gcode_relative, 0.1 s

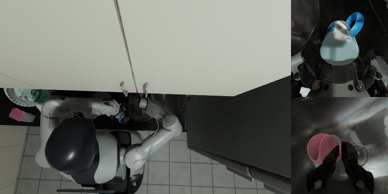R 468 -307 94, 50 -4 -87, -22 -97 -8, 5. L 276 -71 246, -4 -1 -100, -69 72 2, 116. Camera 158 -301 1424, 22 1 -98, 4 -100 0

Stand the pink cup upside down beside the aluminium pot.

T1 G91 G1 X-2.2 Y1.0 Z10.6 A1.2 B0.3 C0.0 S0.0
T2 G91 G1 X-1.4 Y0.5 Z14.0 A-0.4 B0.5 C-0.1 S116.0
